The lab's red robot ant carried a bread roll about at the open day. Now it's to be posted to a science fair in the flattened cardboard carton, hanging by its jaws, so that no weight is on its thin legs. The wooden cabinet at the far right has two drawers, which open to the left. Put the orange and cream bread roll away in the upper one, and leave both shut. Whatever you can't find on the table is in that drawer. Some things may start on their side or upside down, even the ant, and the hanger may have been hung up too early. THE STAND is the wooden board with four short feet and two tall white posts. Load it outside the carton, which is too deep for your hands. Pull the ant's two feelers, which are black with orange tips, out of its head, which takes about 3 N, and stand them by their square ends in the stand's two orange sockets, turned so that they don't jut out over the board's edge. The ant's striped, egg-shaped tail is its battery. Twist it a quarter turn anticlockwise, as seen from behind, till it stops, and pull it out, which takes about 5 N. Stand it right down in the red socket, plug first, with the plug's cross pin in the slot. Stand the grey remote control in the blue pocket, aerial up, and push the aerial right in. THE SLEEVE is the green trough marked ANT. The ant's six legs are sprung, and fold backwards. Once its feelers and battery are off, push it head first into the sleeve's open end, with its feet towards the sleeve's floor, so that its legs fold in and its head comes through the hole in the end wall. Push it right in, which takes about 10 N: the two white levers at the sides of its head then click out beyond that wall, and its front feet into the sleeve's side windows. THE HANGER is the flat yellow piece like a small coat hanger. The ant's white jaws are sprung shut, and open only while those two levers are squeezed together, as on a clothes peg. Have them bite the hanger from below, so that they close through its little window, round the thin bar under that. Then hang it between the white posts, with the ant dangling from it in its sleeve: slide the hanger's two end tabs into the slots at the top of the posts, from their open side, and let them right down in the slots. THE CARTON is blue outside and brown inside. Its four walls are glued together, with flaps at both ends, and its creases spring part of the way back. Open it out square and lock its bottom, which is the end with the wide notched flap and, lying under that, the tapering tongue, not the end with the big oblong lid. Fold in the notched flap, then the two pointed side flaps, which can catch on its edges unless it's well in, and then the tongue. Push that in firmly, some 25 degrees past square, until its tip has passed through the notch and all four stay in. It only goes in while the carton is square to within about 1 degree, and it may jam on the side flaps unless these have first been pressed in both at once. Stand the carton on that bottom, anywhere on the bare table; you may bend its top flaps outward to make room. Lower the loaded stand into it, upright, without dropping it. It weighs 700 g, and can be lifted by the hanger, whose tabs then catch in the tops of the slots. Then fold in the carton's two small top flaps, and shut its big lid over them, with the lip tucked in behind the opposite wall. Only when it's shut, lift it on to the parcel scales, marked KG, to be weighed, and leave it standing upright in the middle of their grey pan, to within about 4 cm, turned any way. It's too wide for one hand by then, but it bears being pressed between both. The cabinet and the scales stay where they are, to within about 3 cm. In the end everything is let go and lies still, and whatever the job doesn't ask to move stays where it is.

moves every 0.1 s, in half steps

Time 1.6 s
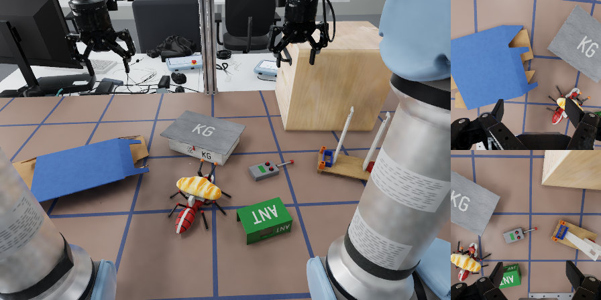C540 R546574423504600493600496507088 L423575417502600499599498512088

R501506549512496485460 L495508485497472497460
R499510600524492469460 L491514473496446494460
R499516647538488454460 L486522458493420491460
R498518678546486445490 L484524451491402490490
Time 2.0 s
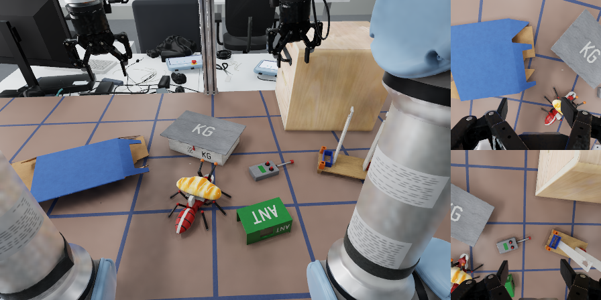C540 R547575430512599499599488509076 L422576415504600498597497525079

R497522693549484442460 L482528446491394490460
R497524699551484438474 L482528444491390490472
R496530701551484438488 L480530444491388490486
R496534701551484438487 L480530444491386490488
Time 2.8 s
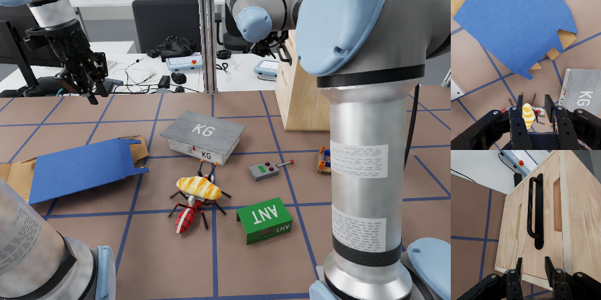C540 R547584482557570544576435505036 L418583401516599499532496595036

R496540644538488454500 L480530444490386488500
R497528595526492469500 L482530444489386490500
R498518551515496482500 L486522457493414491500
R498508523507498492500 L491514471496442494500
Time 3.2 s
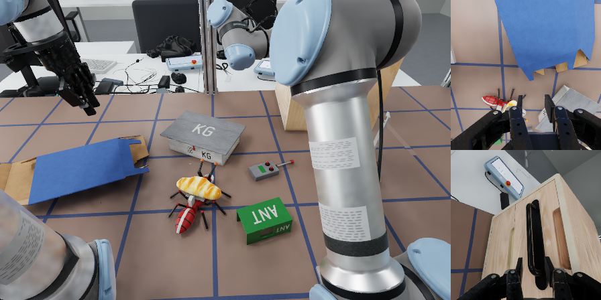C540 R546588495564554554565424498036 L415587395520598503488499599036

R498504512 L495508483497466497500
R498502506 L496504492498484499500
L500502496500492500500
hold
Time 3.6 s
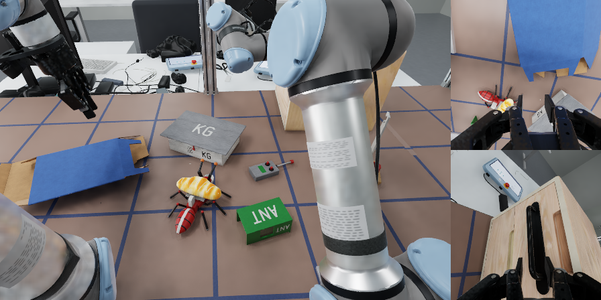C540 R546588497565553555564423498036 L415587393520598504478500597036

hold
hold
hold
hold
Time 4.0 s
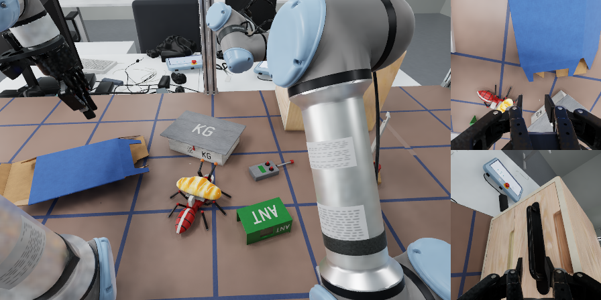C540 R546588497565553555564423498036 L415587393520598505477500597036

R525524518
R552546538500502500500
R564556547
R567558550
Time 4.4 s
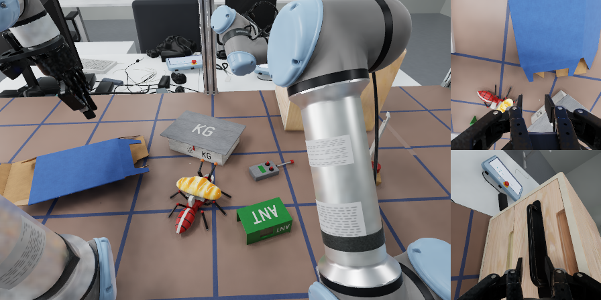C540 R549591499565553555564423498036 L415587393520598505477500597036

R550542538
R533528525
R518516515
R510510508
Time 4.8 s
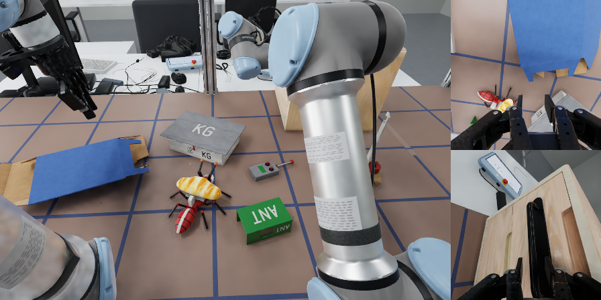C540 R555596503565553555564423497036 L415587393520598505477500597036

R505504504500500500464
R502500501500500500464
R498498499500500500464
R497498497
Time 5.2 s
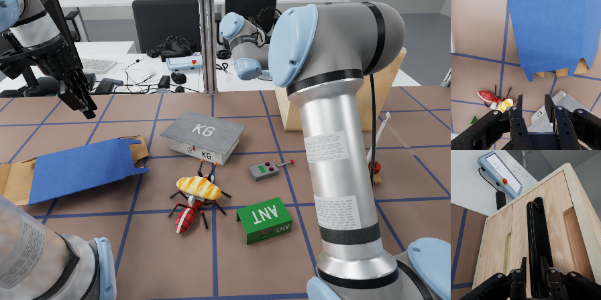C540 R556597504565553555564423497024 L415587393520598505477500597036

R497498497500500500476
R497496497500500500488
R497496497500500500488
R499496497500500500487
R499496497
R499496497
R499498497
R499498497
R499498497
R497496497
R497496497
R499496497
R499496497
R484496498
R467496498499500497490
R430496500
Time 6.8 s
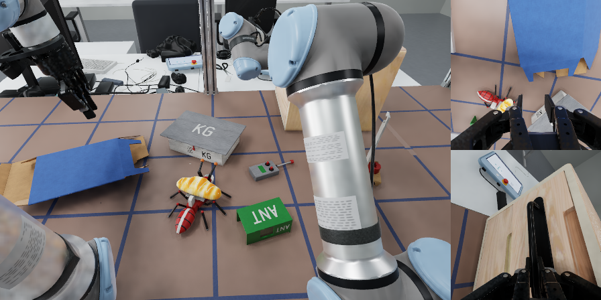C540 R554597504565553555564423498013 L415587393520598505477500597036

R395496502
R367496502
R349496504
R338496504
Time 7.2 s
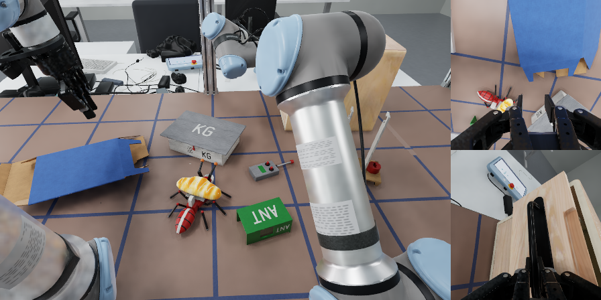C540 R540597505566553554564423498013 L415587393520598505477500597036

R334496505
R331496506
R331496506
R331496506
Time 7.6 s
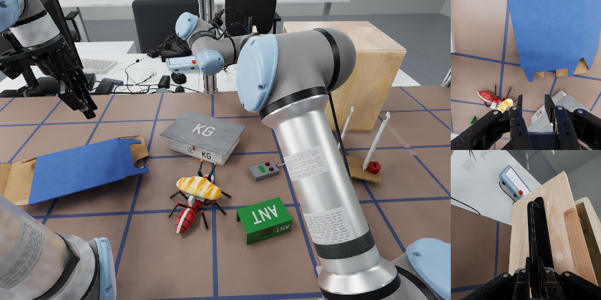C540 R520597505566553554563423498013 L415587393520598505477500597036

R331496506
R351496505
R371496501
R412496502
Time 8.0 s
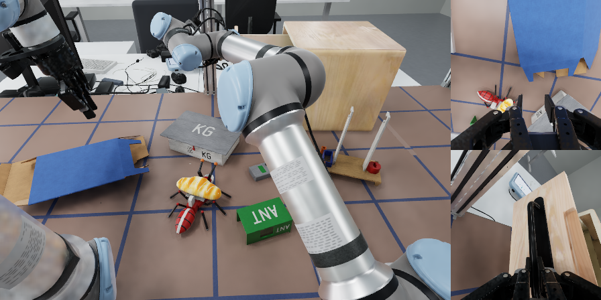C540 R503597506565553554563423498013 L415587393520598505477500597036

R445496499
R468496499
R484498498
R490498498
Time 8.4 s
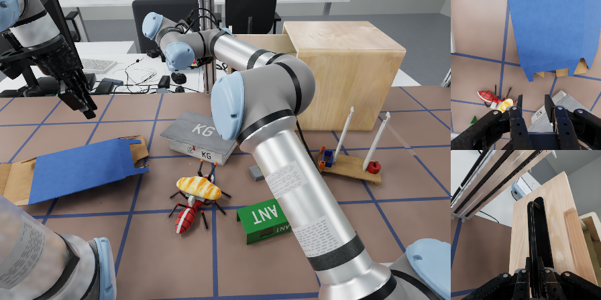C540 R497597507566553554564423498013 L415587393520598505477500597036

R494498498
R494498498
R496498499
R497498497
R497498497
R497498497
R497498497
R497498497
R497498497
R497498497
R497498497
R496496499500500500527
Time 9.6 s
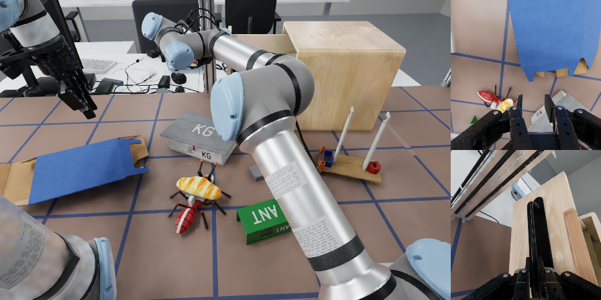C540 R497597507566552554563423498013 L415587393520598505477500597036

R496496499500500500527
R496496499500500500527
R496498499500500500527
R470470472500500500521
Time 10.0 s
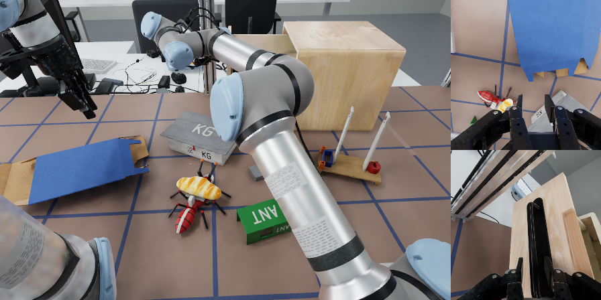C540 R496596506566552554564423498034 L415587393520598505477500597036

R442444442500500500505
R431408415
R430372395
R446378375496494505536
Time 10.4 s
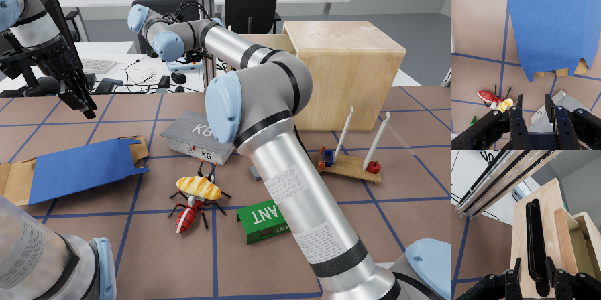C540 R490590499566552554563423498040 L415587393520598505477500597036

R460396361493488508536
R478448340484476515536
R490496326477466521536
R501530313471460527524
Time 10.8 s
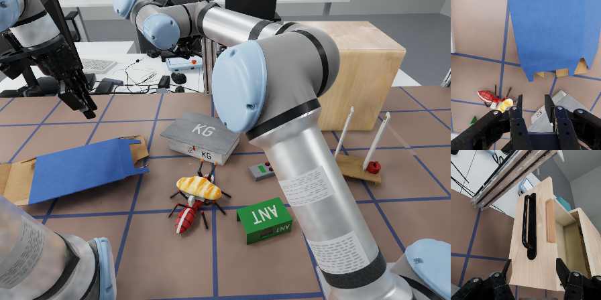C540 R485580483560557556566425505066 L415587393520598505477500597036

R506552306467454531510
R510564301467452532500
R509570298467450532500
R509572297467450532500
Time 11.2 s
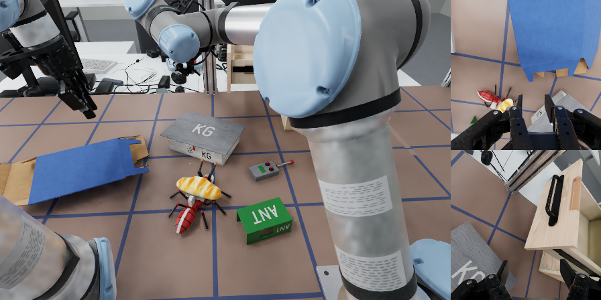C540 R486586460541572556572436528076 L415587393520598505477500597036

R509572297467448532500
R509572297467448532500
R509572297467448532500
R510572299467450532500
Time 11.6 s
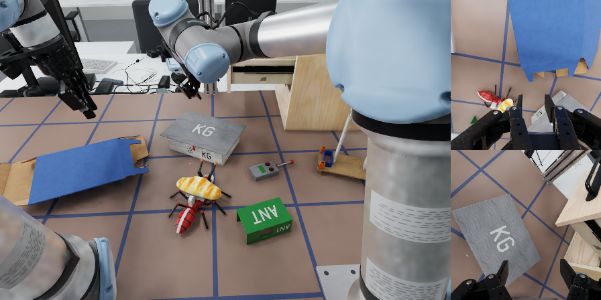C540 R487596433516585551570454554076 L415587393520598505477500597036

R509572298465450532500
R509572298465450532500
R509572297465450532500
R509572297467450532500
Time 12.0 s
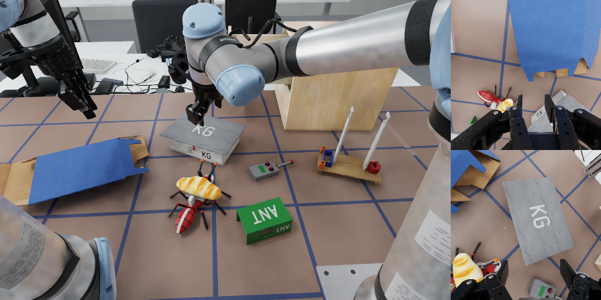C540 R487605409495592538562472574076 L415587393520598505477500597036

R509572297467450532500
R509570297466450534500
R509570297466450534500
R508552345473462526500
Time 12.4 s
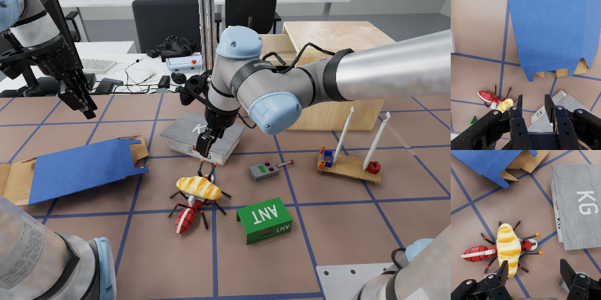C540 R488612388479595524549489586076 L415587393520598505477500597036

R505536393483474517500
R503520439490484509500
R503510469496492505500
R502506484
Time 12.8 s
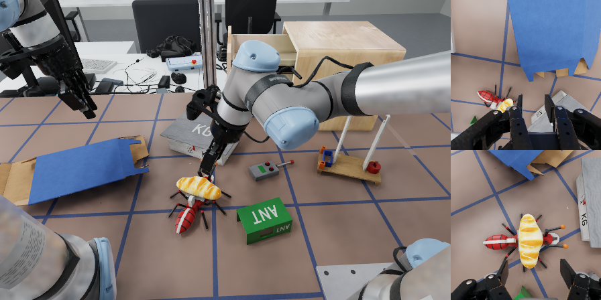C540 R489616375470594514540499592076 L415587393520598505477500597036

R501502492
R501502496
hold
hold
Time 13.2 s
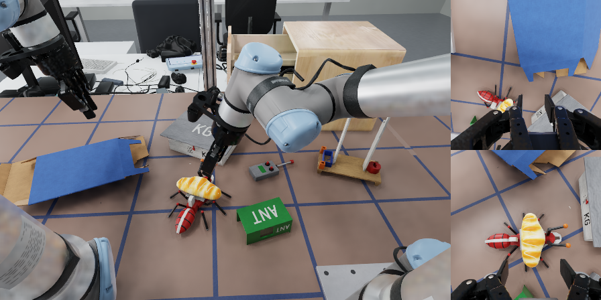C540 R489617374469594514539499592076 L415587393520598505477500597036

hold
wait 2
R501544503500502500494
R502588501498502499494
R500616500498502499494
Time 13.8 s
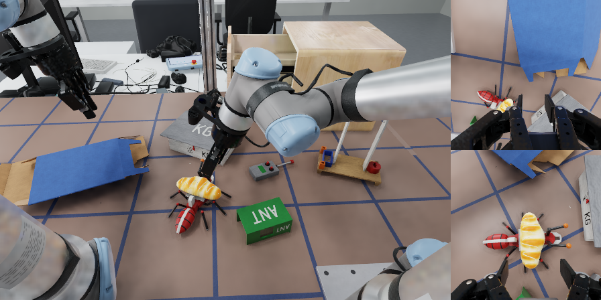C540 R489619375469594514540499592076 L415587393520598505477500597036

R497630501
R492618504
R488604504
R483590505
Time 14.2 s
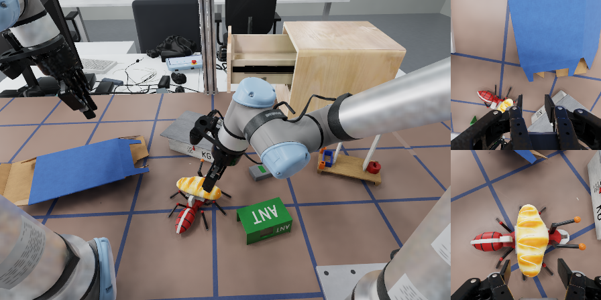C540 R489633375469594514540500592070 L415587393520598505477500597036

R479582505
R483560505
R489542502
R494524500
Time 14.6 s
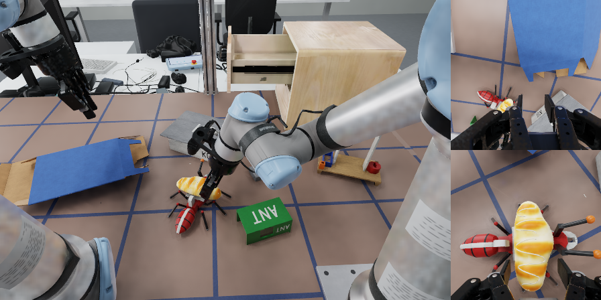C540 R486642376469594514540500591070 L415587393520598505477500597036

R496514499
R499508497499500502460
R499504497499500502460
R501502498499500502460
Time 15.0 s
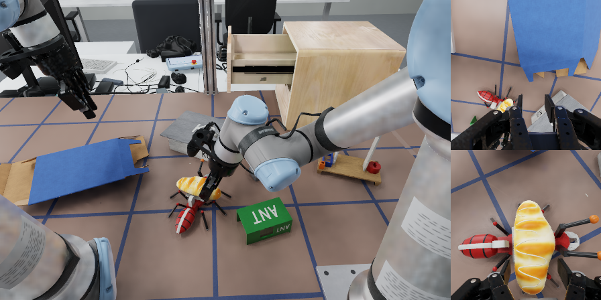C540 R486644376469594514540500592064 L415587393520598505477500597036

hold
R500500500500500500460
R500500500500500500460
R500500500500500500460
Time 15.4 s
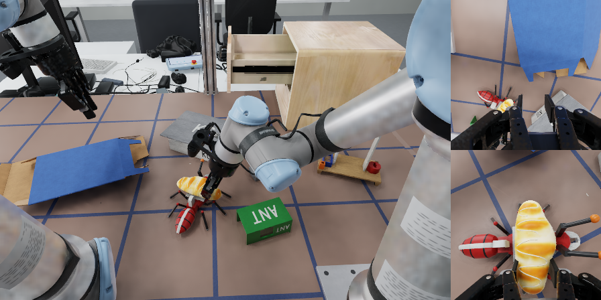C540 R486644376468594514540500591045 L415587393520598505477500597036

R500500500500500500460
R508448496
R516396491
R526352503501502498490
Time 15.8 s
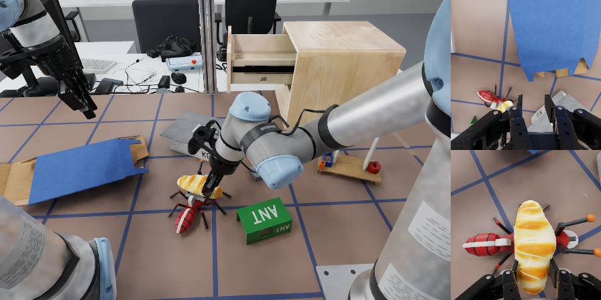C540 R487642375469594513540500591045 L415587393520598505477500597036

R534324519
R543324552503502497490
R550330583506504496490
R556342613507504494490
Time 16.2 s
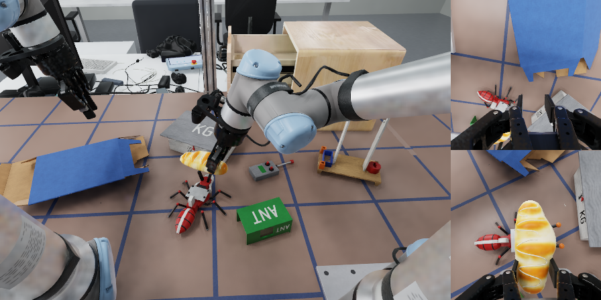C540 R491619381470594515541499591045 L415587393520598505477500597036

R561350634508506495490
R565356648509506493490 L539524482504482495500
R566358657509506493490 L576550462509464488500
R567360659507506492490 L614574444513446483500
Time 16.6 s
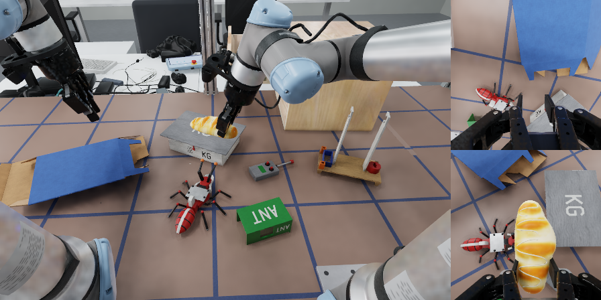C540 R499602398473594519543495590045 L419590392521597508471499596036

R566362661507506492490 L638588432516434480500
R566364661507506494490 L650596423517430478500
R566364661507506494490 L656600419519426477500
R567368664507506494490 L658602418519426477500
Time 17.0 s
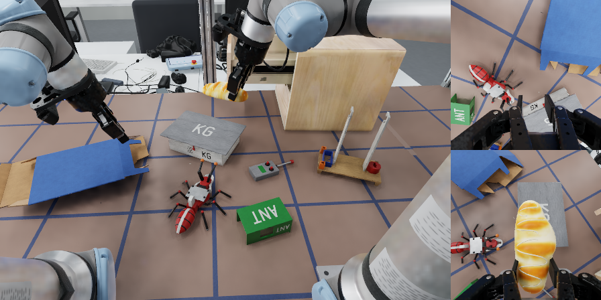C540 R506586417476595522545491589045 L436601383525595521445496583036

R569372666507506492490 L659602416519426477500
R570386669507506492490 L659602416519426477500
R570398673509506493490 L657602415520424475500
R573418678509506493490 L658600413520424475500
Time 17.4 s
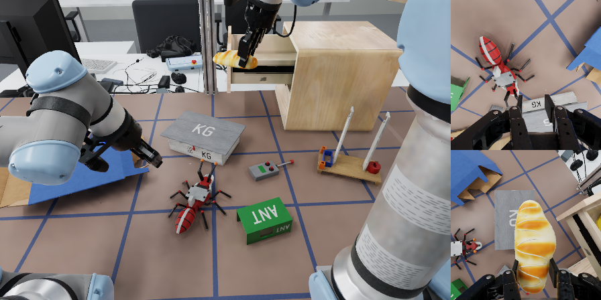C540 R514572437479594525547487587045 L455614374524590536422496562036

R575434683509506493490 L658600413520424475500
R579456689510506491490 L619574431516442480500
R581474694510506491490 L582550451512462485500
R582488699510508491490 L547528471508478490500
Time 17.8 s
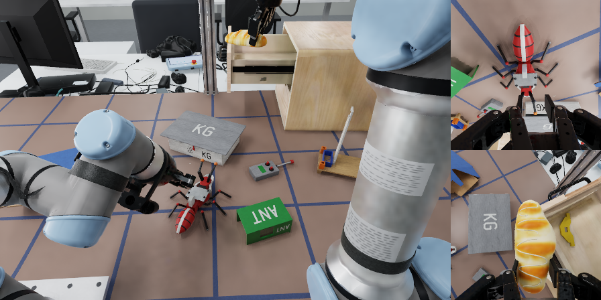C540 R523565460483594529549482585045 L470623366520586548408499540036

R583498701510508491490 L523514483504490495500
R582502703508508490490 L512506492
R584506704508508490490 L506504496
R582508703508508490490
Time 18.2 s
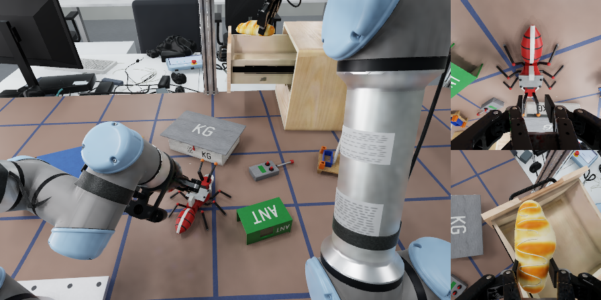C540 R533565484487593533551477583045 L473624364520585550407500537036

R583512701509508493490
R570540680509506493490
R559566656507504494490
R540614617504504495490
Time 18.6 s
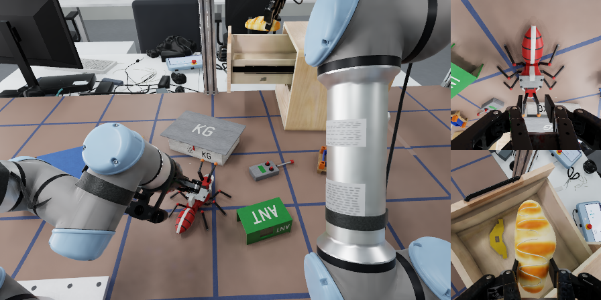C540 R541568505491593536552473581045 L473625364520585550407500537036

R523650587
R511672564
R502682546
R498666533
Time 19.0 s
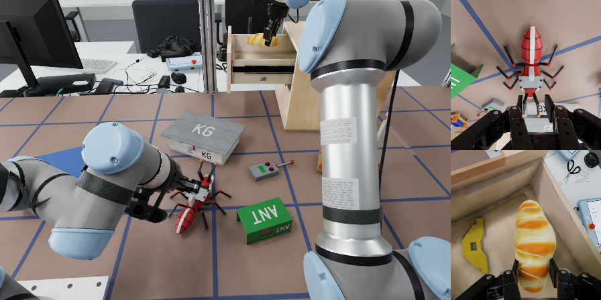C540 R543588516492592537553472580045 L473625364520585549407500537036

R497644525
R498602516
R499566508
R499536504
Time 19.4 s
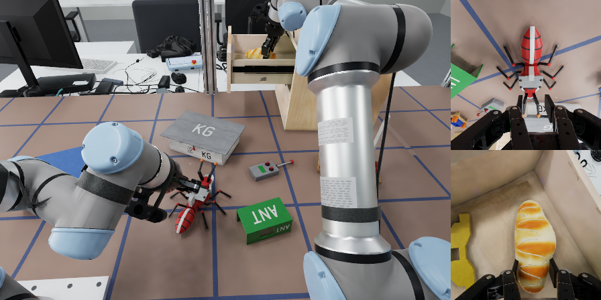C540 R543601518492592537553472580045 L473625364520585549407500537036

R499518502
R499510502500500500516
R500506500500500500516
R500504500500500500516
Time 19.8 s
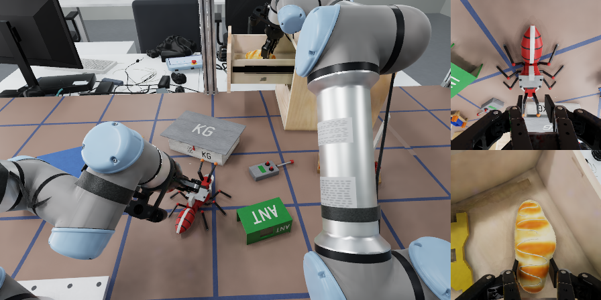C540 R543604518492592538553472580045 L473625364520585549407500537036

R498502499500500500516
R498500499500500500515
hold
hold
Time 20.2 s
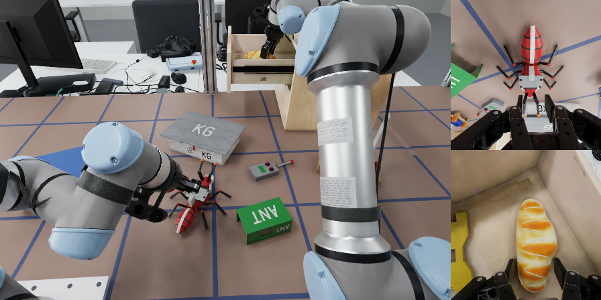C540 R543604518492592537553472580060 L473625364520585549407500537036

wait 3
R503446492 L501554509500500500494
R504396484 L506608519498498499494
R506346477 L509630529497498501494
R509310471 L511636538
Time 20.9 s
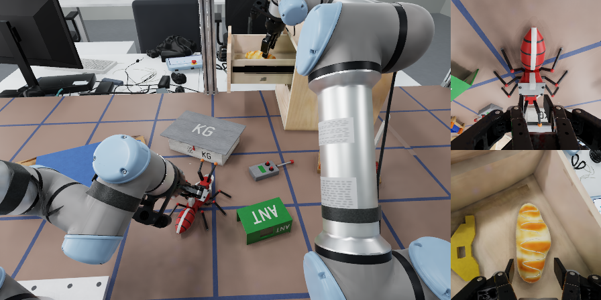C540 R543595517492593537553472580060 L474634367520585549407500537031

R503308458501496498460 L509600529
R496316447499492497460 L505566521
R474360416495476492460 L502538511
R452404388490462488490 L500520506
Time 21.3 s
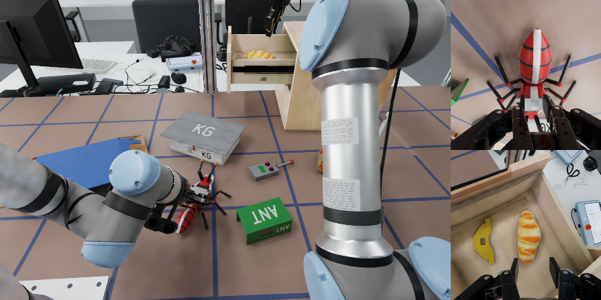C540 R542574511492593536549472583041 L475643370519585549407500536030

R431452359487448482467 L499510502500500500470
R415486338484438479481 L499504502500500500470
R407510325481432476494 L498502499500500500470
R401522318481428476494
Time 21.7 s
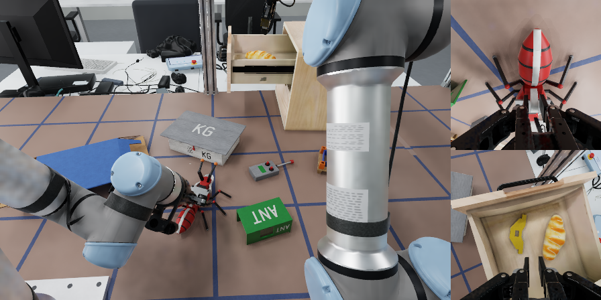C540 R534571495492595529529474592017 L475644370519585549407500536020

R398528315479426475500 L498500499500500500479
R397530312479426475500 L500500500500500500488
R399536313479426475500 L500500500500500500489
R401540314479426475500 L500502500500500500489
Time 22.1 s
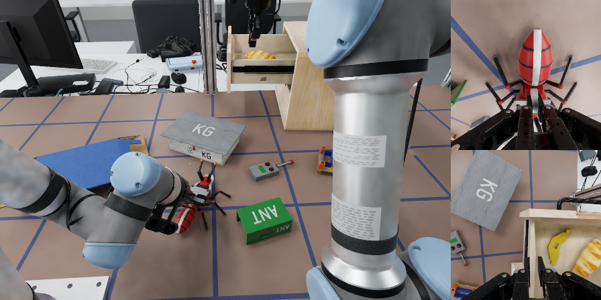C540 R522574473495598519498481598015 L475644370519585549407500536011

R403554319481428476500
R405566324481430476500
R409582332481432476500
R413596338483434477500
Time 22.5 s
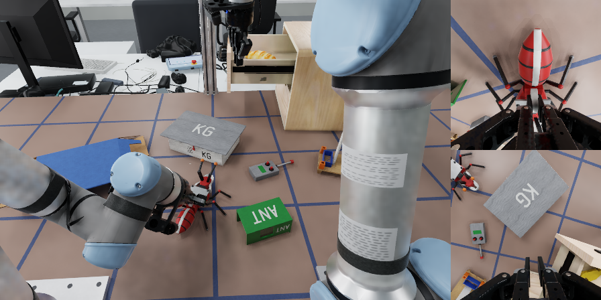C540 R508583450502600509464492593015 L475644370519585549407500536011

R416608341482436479500
R417616345484438479500
R418622346484438479500
R418624348484438479500
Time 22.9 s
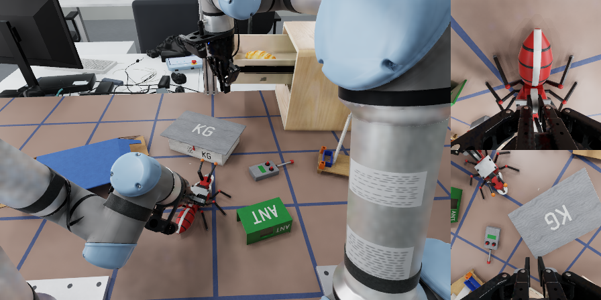C540 R498597431509600503440503580015 L475644370519585549407500536011

R418626348484438479500
R420626349484440479500
R420626349484440479500
R419630350482440479500
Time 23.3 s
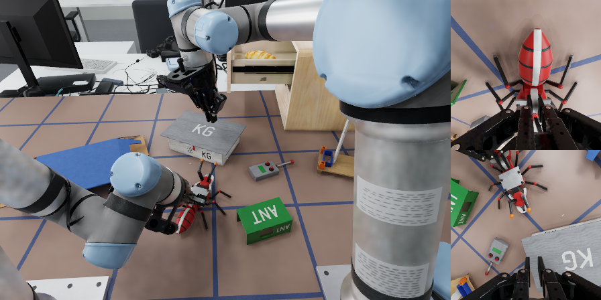C540 R488611413517599500423513562015 L475644370519585549407500536011

R419630350482440479500
R419630350482440479500
R440598386487454484500
R459568421491468490500
